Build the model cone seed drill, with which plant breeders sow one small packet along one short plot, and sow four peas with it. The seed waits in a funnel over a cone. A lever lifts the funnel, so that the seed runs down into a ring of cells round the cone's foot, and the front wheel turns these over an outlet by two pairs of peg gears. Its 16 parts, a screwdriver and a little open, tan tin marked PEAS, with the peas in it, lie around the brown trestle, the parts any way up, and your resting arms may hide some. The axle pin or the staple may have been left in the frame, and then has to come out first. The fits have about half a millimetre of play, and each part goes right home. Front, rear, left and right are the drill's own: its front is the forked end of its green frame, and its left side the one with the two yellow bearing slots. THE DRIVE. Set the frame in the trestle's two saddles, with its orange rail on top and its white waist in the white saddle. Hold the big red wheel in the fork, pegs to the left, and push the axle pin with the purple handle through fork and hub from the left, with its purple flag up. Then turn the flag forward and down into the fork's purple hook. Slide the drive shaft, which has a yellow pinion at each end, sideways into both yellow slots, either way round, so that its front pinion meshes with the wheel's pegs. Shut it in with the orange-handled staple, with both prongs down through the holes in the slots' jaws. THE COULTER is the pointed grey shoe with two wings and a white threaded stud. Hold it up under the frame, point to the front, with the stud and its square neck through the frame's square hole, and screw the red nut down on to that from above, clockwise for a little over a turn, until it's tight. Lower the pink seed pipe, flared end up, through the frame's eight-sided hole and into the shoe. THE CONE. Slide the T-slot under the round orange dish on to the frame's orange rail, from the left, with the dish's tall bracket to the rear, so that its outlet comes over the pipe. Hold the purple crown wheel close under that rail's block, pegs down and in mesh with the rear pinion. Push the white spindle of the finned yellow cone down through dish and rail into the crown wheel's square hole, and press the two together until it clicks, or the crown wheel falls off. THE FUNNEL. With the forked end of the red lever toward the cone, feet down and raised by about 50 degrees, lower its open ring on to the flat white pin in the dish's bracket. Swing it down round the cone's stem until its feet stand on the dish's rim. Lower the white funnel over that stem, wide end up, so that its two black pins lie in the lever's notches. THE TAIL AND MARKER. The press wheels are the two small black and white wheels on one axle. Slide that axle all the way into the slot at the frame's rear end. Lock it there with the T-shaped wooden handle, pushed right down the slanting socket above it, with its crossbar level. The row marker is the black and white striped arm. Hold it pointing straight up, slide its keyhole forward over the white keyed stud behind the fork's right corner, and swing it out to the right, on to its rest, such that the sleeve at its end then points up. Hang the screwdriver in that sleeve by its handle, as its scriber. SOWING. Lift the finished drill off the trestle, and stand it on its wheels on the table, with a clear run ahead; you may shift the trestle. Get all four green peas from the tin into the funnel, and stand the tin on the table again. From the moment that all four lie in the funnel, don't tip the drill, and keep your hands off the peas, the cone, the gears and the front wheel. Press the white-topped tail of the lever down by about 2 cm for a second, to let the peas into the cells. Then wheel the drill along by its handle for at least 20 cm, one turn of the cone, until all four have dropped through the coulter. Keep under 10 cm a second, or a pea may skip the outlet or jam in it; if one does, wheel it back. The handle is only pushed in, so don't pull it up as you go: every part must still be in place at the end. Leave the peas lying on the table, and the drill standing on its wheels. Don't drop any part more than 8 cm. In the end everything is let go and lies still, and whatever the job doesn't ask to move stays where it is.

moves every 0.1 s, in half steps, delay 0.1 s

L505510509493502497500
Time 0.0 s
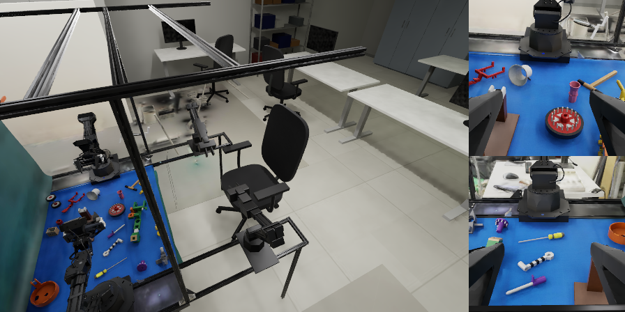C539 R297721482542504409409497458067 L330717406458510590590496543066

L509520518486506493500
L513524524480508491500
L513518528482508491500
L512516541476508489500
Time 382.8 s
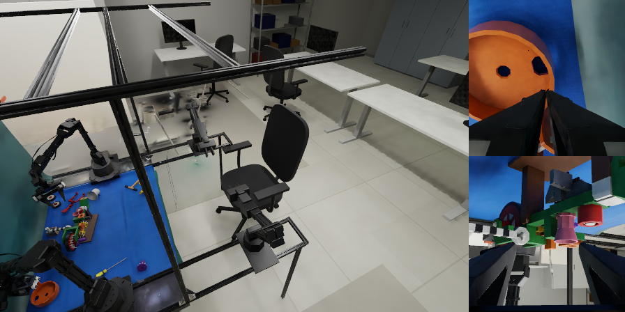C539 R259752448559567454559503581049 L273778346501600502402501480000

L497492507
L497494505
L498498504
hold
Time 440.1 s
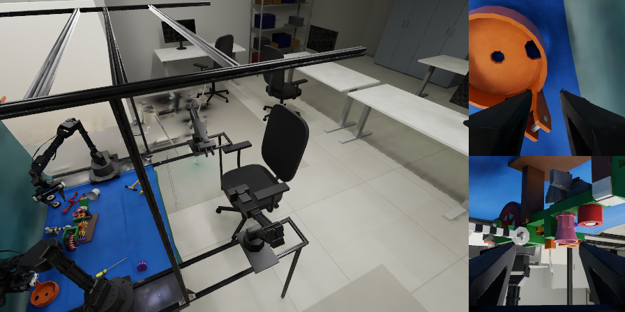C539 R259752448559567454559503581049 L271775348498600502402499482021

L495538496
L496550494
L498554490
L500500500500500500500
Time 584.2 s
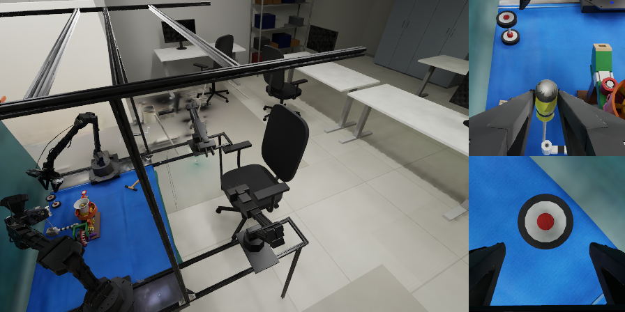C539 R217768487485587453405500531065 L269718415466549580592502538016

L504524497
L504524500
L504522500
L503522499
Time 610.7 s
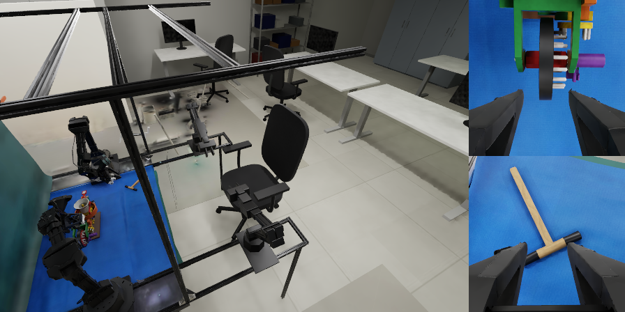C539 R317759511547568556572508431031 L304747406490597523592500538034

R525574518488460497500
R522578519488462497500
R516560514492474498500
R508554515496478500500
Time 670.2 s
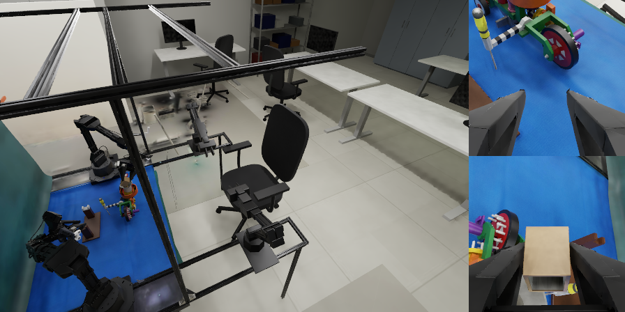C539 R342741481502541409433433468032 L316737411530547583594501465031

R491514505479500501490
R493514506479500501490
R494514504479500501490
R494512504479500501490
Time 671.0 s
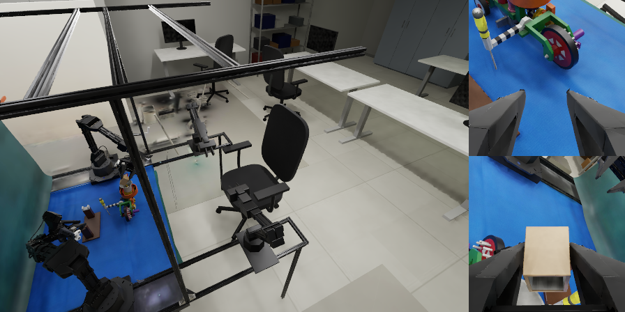C539 R341739482504518402426434485032 L316737411530547583594501465031

R494512508478500501490
R495512506479502503490
R494510508479502503490
R494512508478500501490
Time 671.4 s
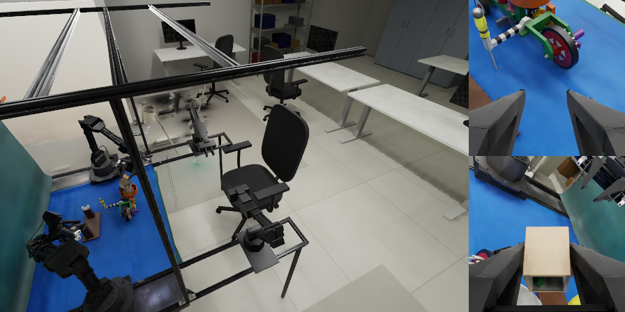C539 R340738483504505400423436494032 L316737411530547583594501465031

R493512510478500501490
R492512507478500501490
R495518506481498502490
R499522506485498504490
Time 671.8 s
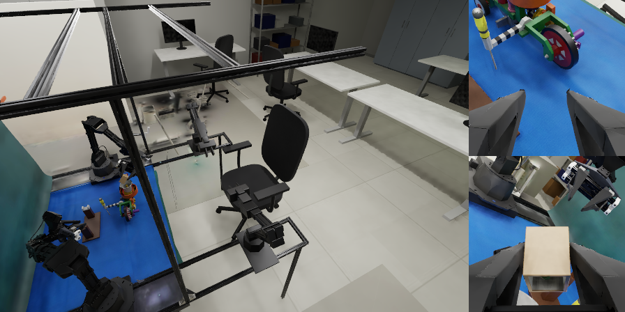C539 R340737484503493400420440502032 L316737411530547583594501465031

R497522505492498507490
R498520504496500509490
R496516503497500507490
R495516502497500507490
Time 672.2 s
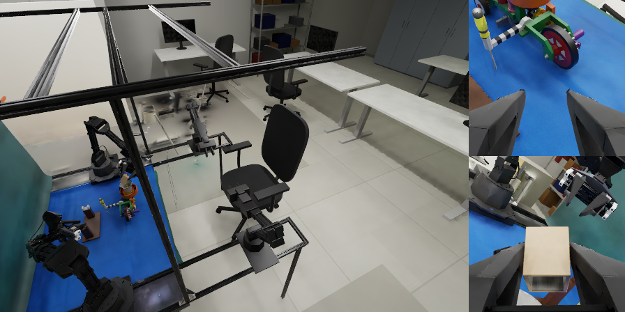C539 R340738484504489401420441504032 L316737411530547583594501465031

R495516502498500508490
R496516500498500508490
R497512501499500506490
R497508501
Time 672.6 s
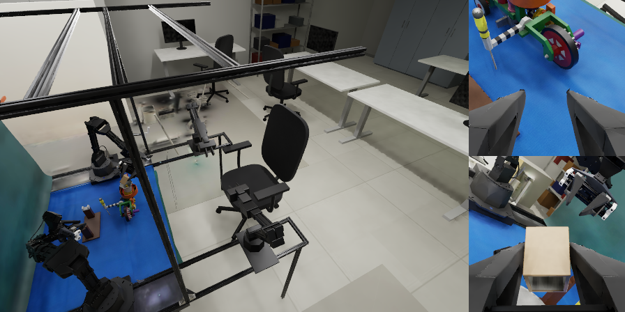C539 R340739484504488401421439504032 L316737411530547583594501465031

R497504501
hold
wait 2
R505496498505498503490
R511492496512496508490
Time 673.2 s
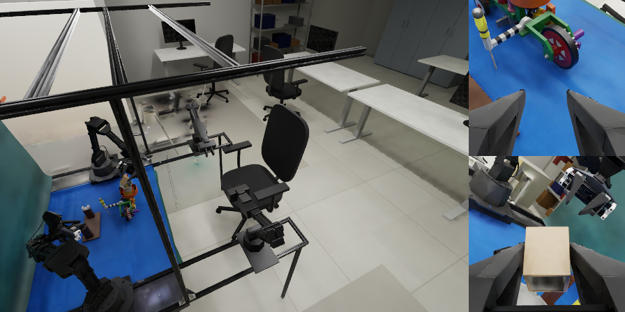C539 R340741484505489401422437503032 L316737411530547583594501465031

R512478493523496513490
R510460487530498512490
R497442479531506506490
R482434472529514500490
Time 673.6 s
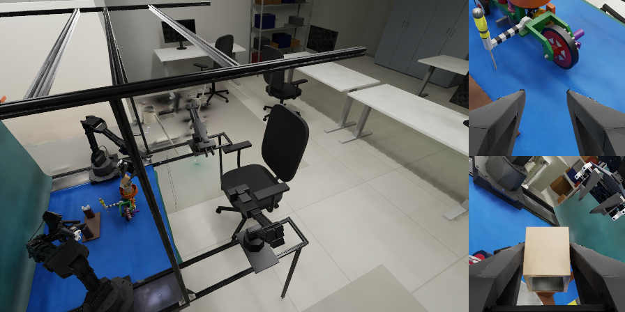C539 R341739484507503400430429493032 L316737411530547583594501465031

R461442455520524494490
R448454442515532492490
R457470451510526494490
R453472454510526494490
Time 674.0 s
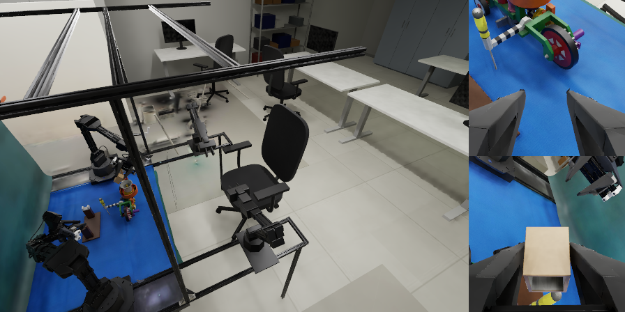C539 R335732478494515401430429493032 L316737411530547583594501465031

R445472452511530492490
R453472458509526491490
R444474458510528494490
R439476456512530493490
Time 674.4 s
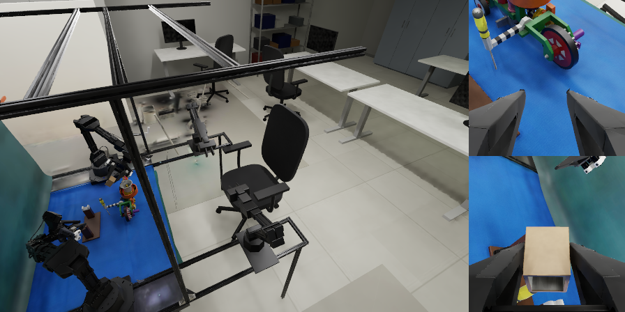C539 R326731471478522405429429500032 L316737411530547583594501465031

R448476465508524493490
R442478464511528492490
R436482463514530493490
R448482469510524494490
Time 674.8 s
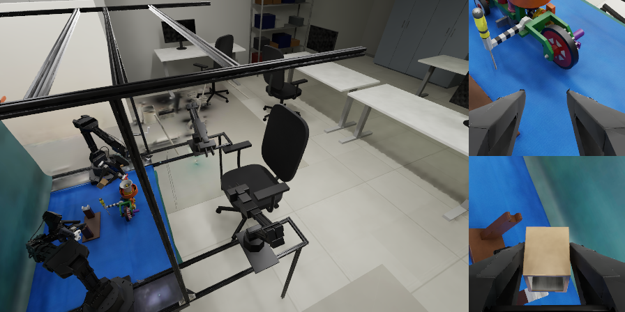C539 R315731465461531413430429506032 L316737411530547583594501465031

R439486469511526494490
R435488469514528493490
R447488473512522493490
R439494474514524493490
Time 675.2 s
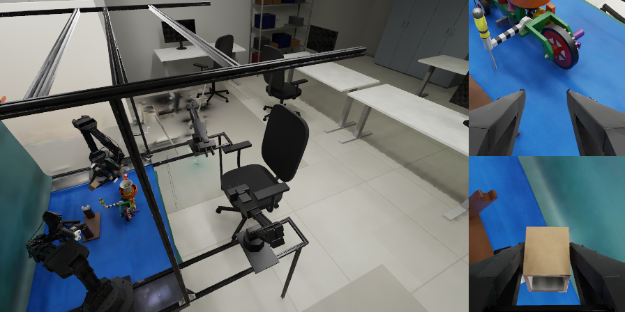C539 R305731462450538422431429510032 L316737411530547583594501465031

R434498476516526494490
R449496481511522494490
R443502480514524493490
R438508482519526493490
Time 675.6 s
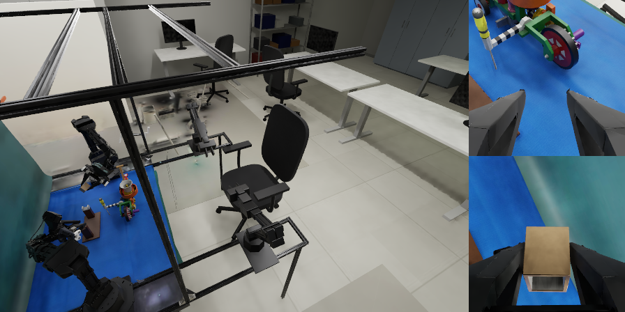C539 R295732460440546435431429513032 L316737411530547583594501465031

R450504483514520493490
R445508485517520492490
R440512487521522492490
R453508487514518493490
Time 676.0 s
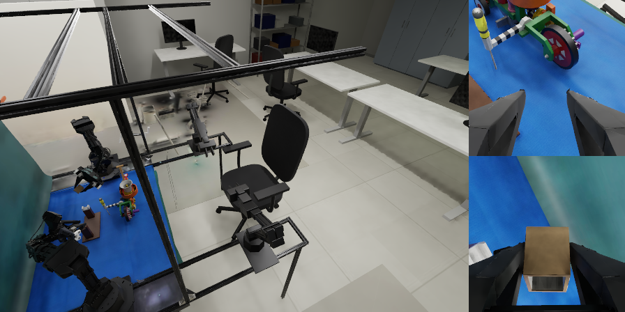C539 R285735459433554449432428513032 L316737411530547583594501465031

R448512489515520492490
R444518491520522490490
R434526495527526486490
R427528496529528485490
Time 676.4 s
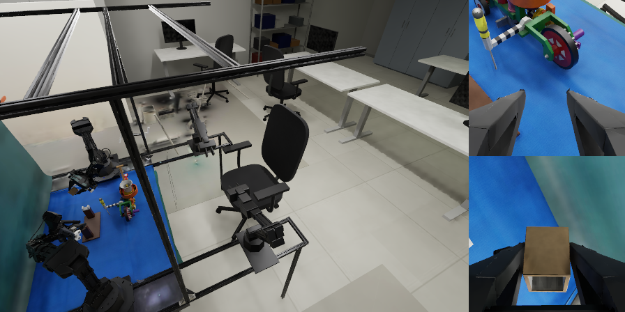C539 R276740459430563466431429512032 L316737411530547583594501465031

R432530499528526482490
R436532501526524481490
R441536503527522480490
R445538503526522477490
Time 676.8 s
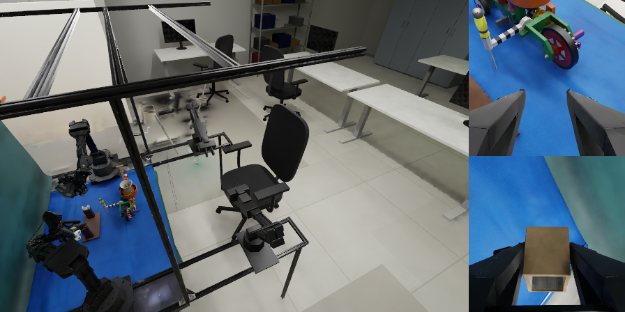C539 R264746461432573491427433509032 L316737411530547583594501465031

R451540506527522475490
R453542506525520474490
R460544505524518472490
R463546504522516468490
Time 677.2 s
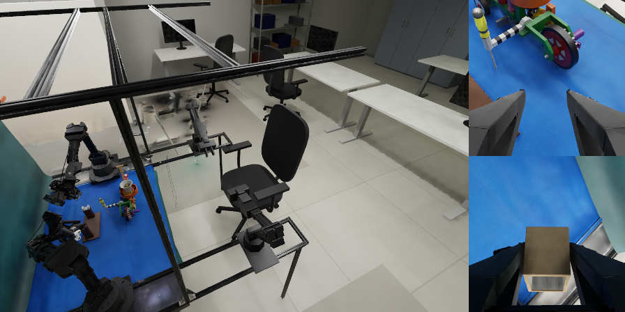C539 R255756465445581517418443506032 L316737411530547583594501465031

R467548504520516467490
R472550502518516466490
R478552499517514464490
R483554499515512463490
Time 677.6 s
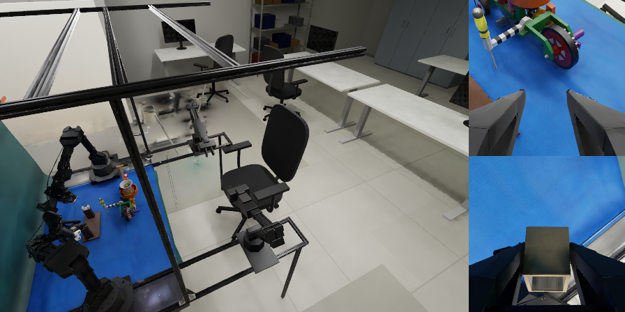C539 R251764468461586533410457506032 L316737411530547583594501465031

R488556497512510461490
R491558496510510460490
R497554492507508461490
R501546489505508467490
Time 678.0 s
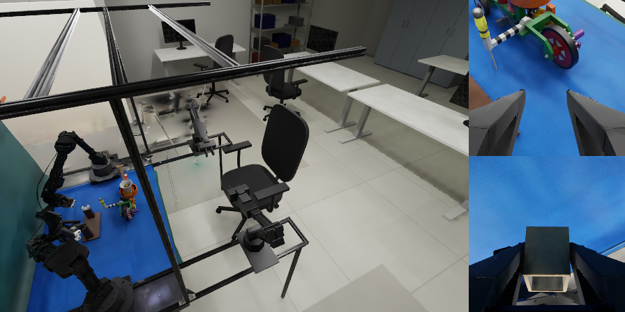C539 R249775470483587546403477508032 L316737411530547583594501465031

R501528487499506478490
R504522486498504481490
R503518484495502482490
R503518484494504484490
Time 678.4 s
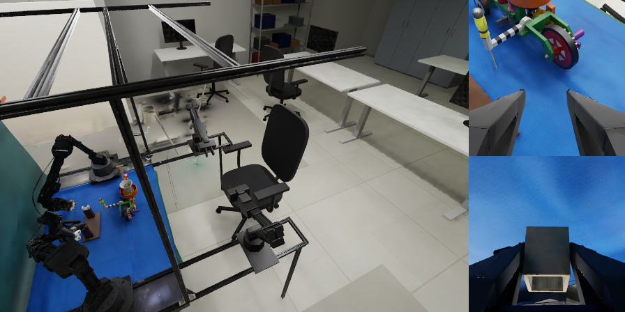C539 R250782470496586550401490510032 L316737411530547583594501465031

R501512485495504487490
R501510485494502489490
R502508486494502489490
R503510484494502489490
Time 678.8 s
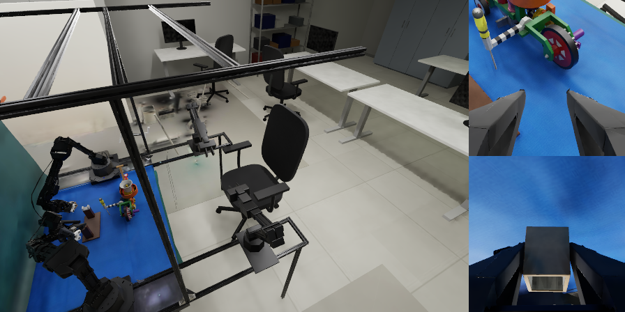C539 R251785470502586551401496511032 L316737411530547583594501465031

R502510486496502489490
R499504484494502493490
R496496485493502497490
R496494485493502497490
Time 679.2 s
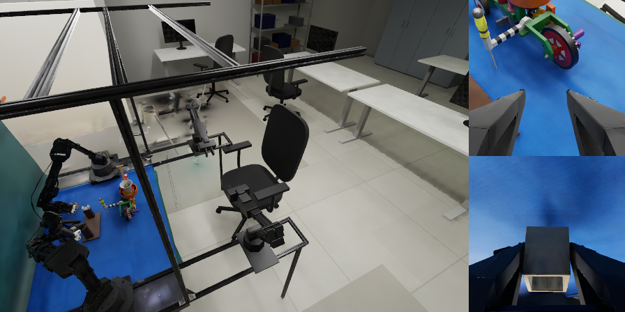C539 R252787470506585552401500511032 L316737411530547583594501465031

R496494485493502497490
R496494485493502497490
R496492485492500498490
R496492489494500499490
R499494493
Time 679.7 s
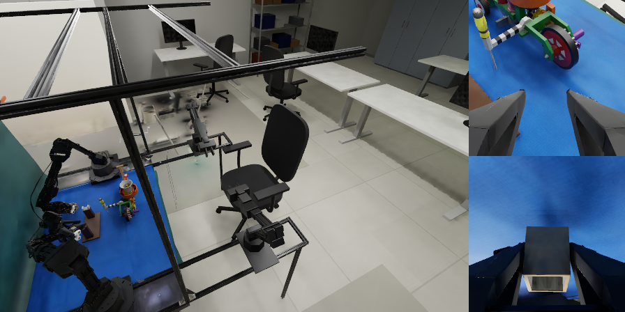C539 R252787469507586551401501512032 L316737411530547583594501465031

R501494494
R500494496
R499494497
R499496497
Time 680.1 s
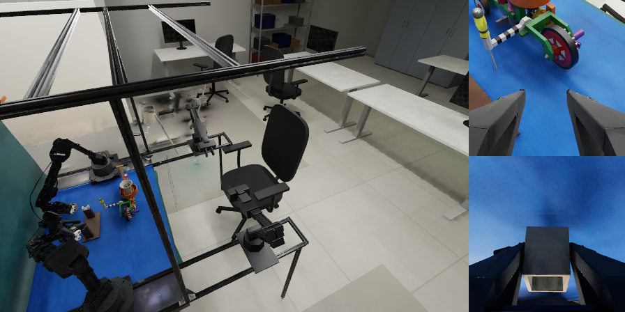C539 R252787469507586550401501512032 L316737411530547583594501465031

R498496499
R499494497
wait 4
R499508497498500499490
R499516497
R497518496496500498490
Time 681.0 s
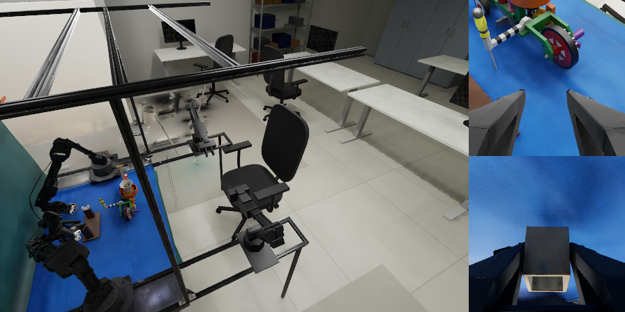C539 R252787468507587548401501512032 L316737411530547583594501465031

R502522501
R502526505504500497490
R504526511506500496490
R505528513508500497490
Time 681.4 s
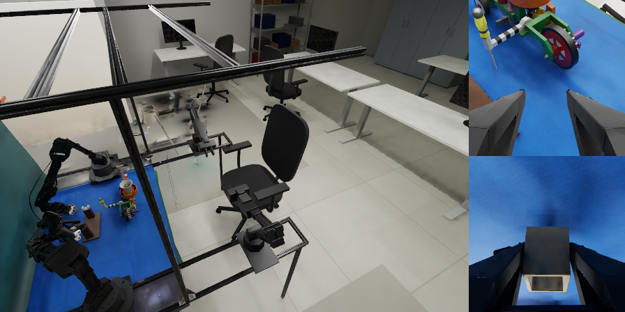C539 R252788466507589546401502512032 L316737411530547583594501465031

R502528514508502497490
R504524515508500497490
R502522514507500499490
R504520515507500499490
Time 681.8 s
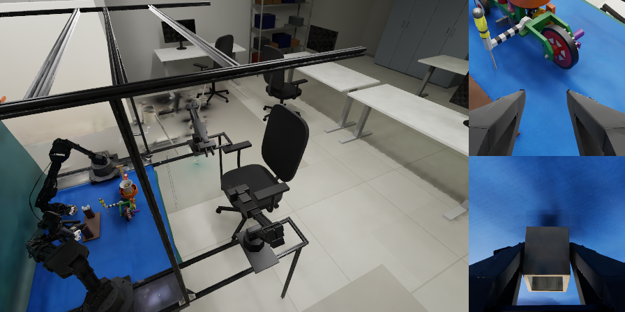C539 R251789466508588546401502512032 L316737411530547583594501465031

R504520515507500499490
R504520515507500499490
R504520515507500499490
R504514511507500499490
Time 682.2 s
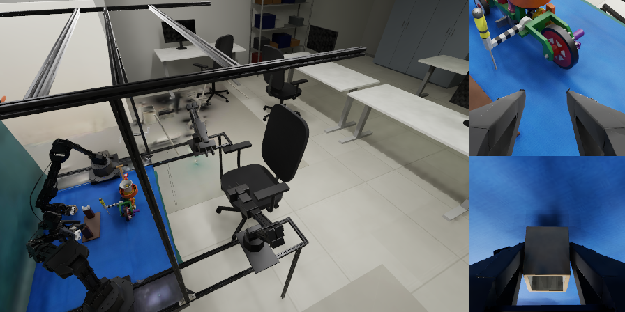C539 R252790467508588547401502512032 L316737411530547583594501465031

R502508505
R501504503
hold
R500500500500502500520
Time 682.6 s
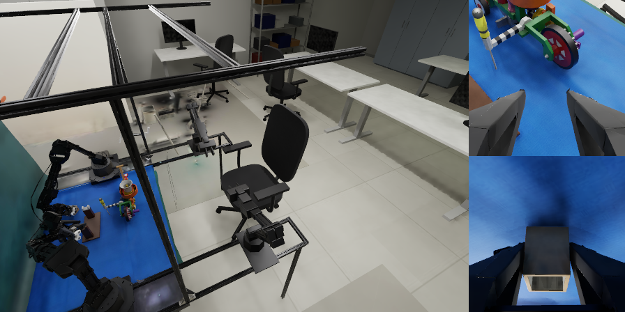C539 R252791468508587549401503512032 L316737411530547583594501465031

R500500500500502500520
R502500501500500500516
hold
hold
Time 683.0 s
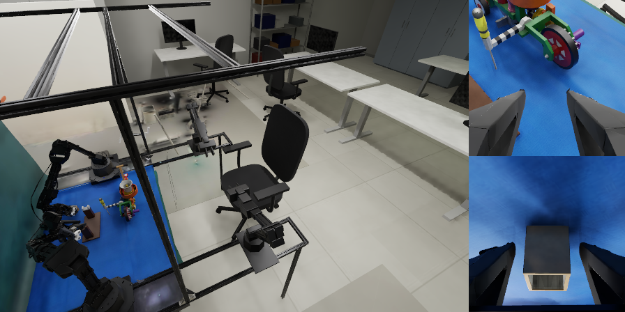C539 R252792468508587549401503512049 L316737411530547583594501465031

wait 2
R500486500503500499500
R499472497505500498500
R498456486
R495444473
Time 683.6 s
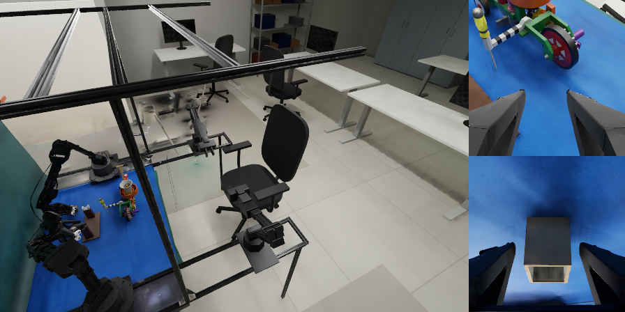C539 R252789469509585552401503512049 L316737411530547583594501465031

R495446460495498502500
R494448453490500502500
R493464463490500502500
R495478478493500501500
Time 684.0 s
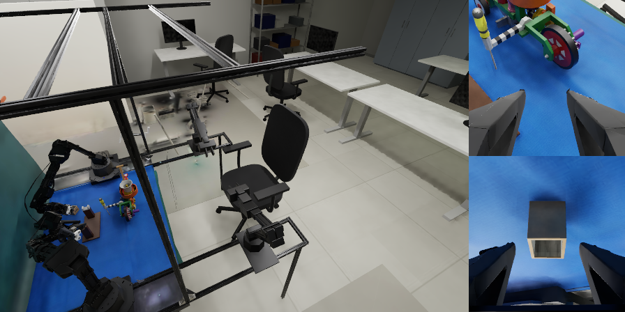C539 R251782464509585551401503512049 L316737411530547583594501465031

R497488488
R498490490
R498490490
R498490490
R499490493
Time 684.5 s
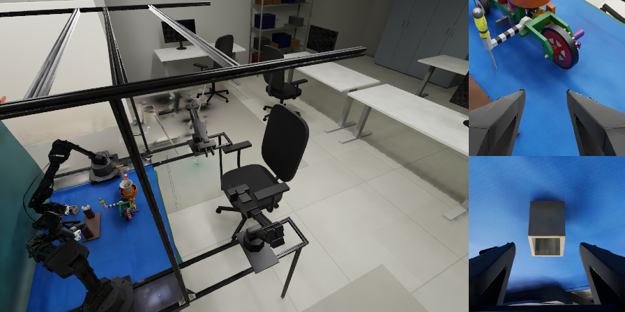C539 R251781463508586550401503512049 L316737411530547583594501465031

R500492496
R500492496
R499494497
R501494498
R499496497
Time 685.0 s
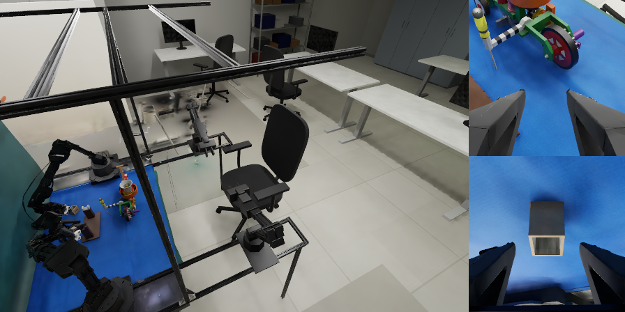C539 R251781462508587549401503512049 L316737411530547583594501465031

hold
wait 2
R526478497496496503500
R553456492491492505500
R581436492486488507491
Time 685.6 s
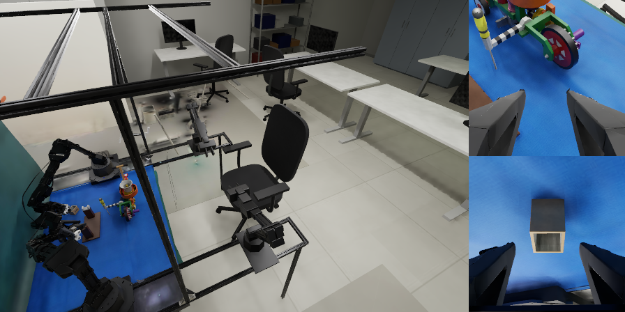C539 R252778461507588548401502512049 L316737411530547583594501465031

R597428495482486509491
R601428510483486508488
R599434520484486506492
R587448528485488504489
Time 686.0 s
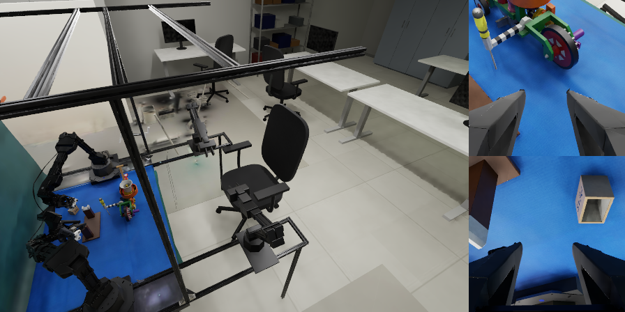C539 R268765460499593537400498504037 L316737411530547583594501465031

R579460530488490503492
R570470531490490502495
R568474534490490502491
R569478537490488502492
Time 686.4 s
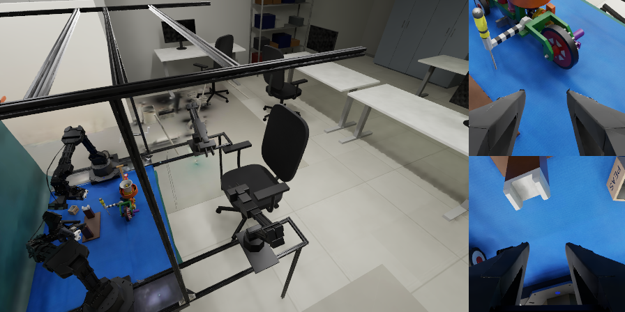C539 R281756464495596528400496498026 L316737411530547583594501465031

R568480539493488501500
R568486543493488501492
R566490549493488501492
R565492550491488500495
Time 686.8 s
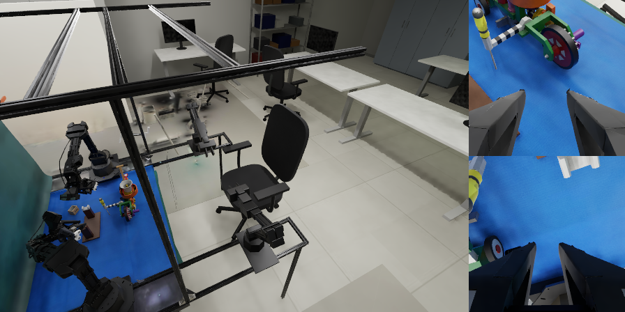C539 R294750472493598520401495490013 L316737411530547583594501465031

R563496554492486498494
R560498555494486499495
R559502557494488499500
R558504560494488499494
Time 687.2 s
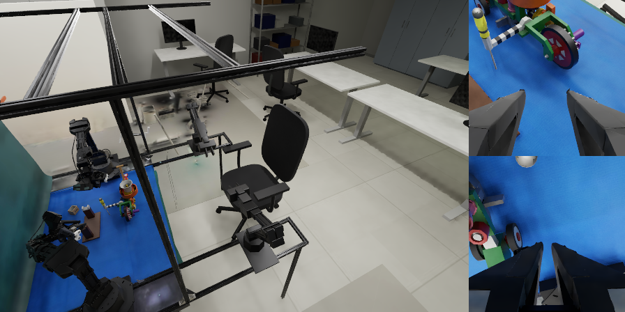C539 R304747480494599513401496484006 L316737411530547583594501465031

R556508564495486497494
R554510563496486498500
R551512566496486498500
R550514568496484498500
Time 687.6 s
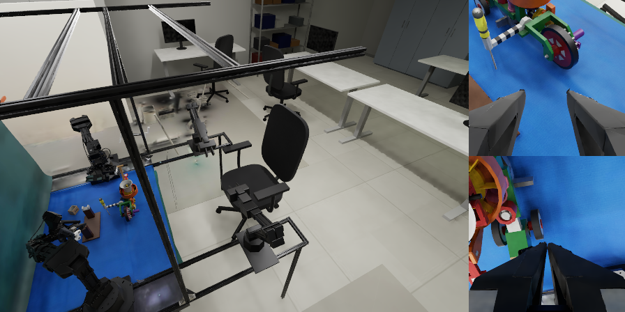C539 R315746492495600507403497475000 L316737411530547583594501465031

R546516570496484498500
R541518568496486498500
R534518560496488498500
R527520550498490499500
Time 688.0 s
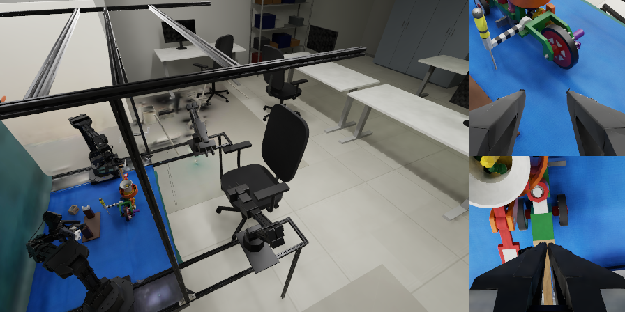C539 R322746503499600502406499467000 L316737411530547583594501465031

R521520541500492500500
R516518532502494501500
R509518522
R507520519
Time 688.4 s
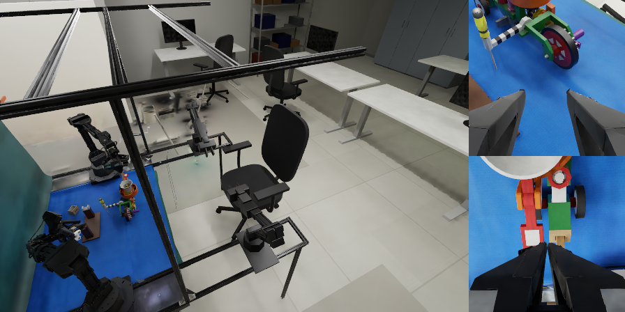C539 R325746508500600501407501463000 L316737411530547583594501465031

R505520518503498504500
R506520520
R505520522501496503500
R504520520
